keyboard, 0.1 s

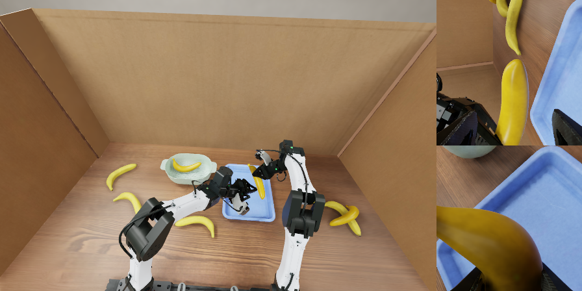R 200 731 509, -63 75 20, 62 32 72, 35. L 160 722 399, 90 41 16, -40 91 -13, 58. Camera 901, 1 72 69, 100 -2 0

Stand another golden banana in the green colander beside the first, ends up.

R> x35
